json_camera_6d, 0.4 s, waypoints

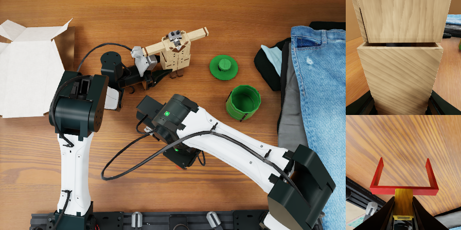R 45 103 761, 18 40 90, 59 -77 22, 19. L -22 -159 929, 91 -32 25, 39 88 -28, 46. Camera 866, 2 -32 -95
{"right": {"position": [0.045, 0.103, 0.761], "rotation": [-0.786, -0.495, 0.371, 0.593, -0.773, 0.224], "gripper": 0.019}, "left": {"position": [-0.022, -0.159, 0.929], "rotation": [0.123, -0.354, -0.927, 0.388, 0.877, -0.283], "gripper": 0.046}}

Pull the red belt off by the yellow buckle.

{"right": {"position": [0.031, 0.130, 0.779], "rotation": [-0.807, -0.391, 0.443, 0.550, -0.770, 0.322], "gripper": 0.008}, "left": {"position": [-0.022, -0.160, 0.929], "rotation": [0.124, -0.353, -0.928, 0.387, 0.878, -0.282], "gripper": 0.035}}
